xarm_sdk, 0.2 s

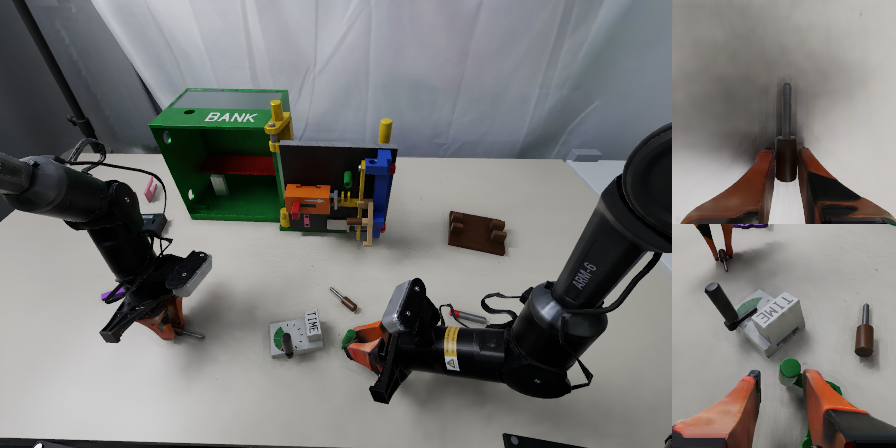R 187 -46 38, 31 80 -51, 83 -49 -26, 30. L 224 256 15, -27 -14 -95, -95 18 25, 13. Camera -14 -12 481, 72 0 -70, 0 -100 0
right.set_servo_cartesian([187.4, -45.8, 37.8, -153.5, -54.9, 37.3])
right.set_gripper_position(259)
left.set_servo_cartesian([224.1, 255.8, 15.1, 165.6, -10.5, -98.0])
left.set_gripper_position(115)

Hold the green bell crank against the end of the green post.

right.set_servo_cartesian([191.2, -41.4, 35.6, -153.5, -55.2, 37.2])
right.set_gripper_position(253)
left.set_servo_cartesian([223.7, 256.1, 15.1, 165.5, -10.4, -98.1])
left.set_gripper_position(0)
